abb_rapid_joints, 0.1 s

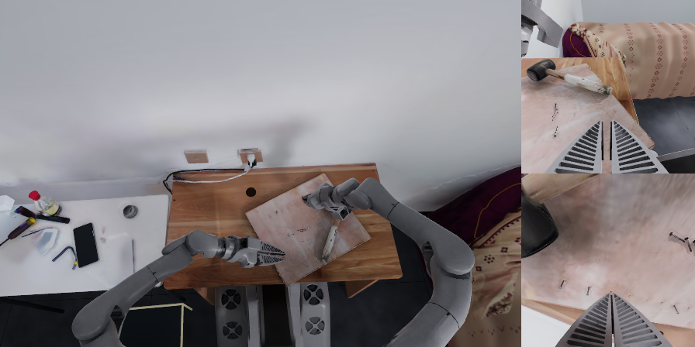R joints -1 -53 -97 -94 -96 49 -1, 619 -152 47, 36 32 -88, -67 75 0, 0. L joints 37 69 72 -118 -44 12 -43, 383 -32 91, -4 -84 -54, -100 5 0, 11. Camera 80 50 1302, 47 -2 -88, -6 -100 -1
T_ROB_R: MoveAbsJ [-0.8,-53.3,-96.6,-94.0,-96.4,49.5,-1.2], vmax, fine, tool0;
T_ROB_R: g_MoveTo 0.0;
T_ROB_L: MoveAbsJ [37.4,68.6,72.0,-117.7,-43.9,11.8,-42.6], vmax, fine, tool0;
T_ROB_L: g_MoveTo 10.5;

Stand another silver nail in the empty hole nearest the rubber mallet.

T_ROB_R: MoveAbsJ [-1.3,-53.2,-96.8,-93.7,-96.6,48.9,-1.2], vmax, fine, tool0;
T_ROB_L: g_MoveTo 12.0;
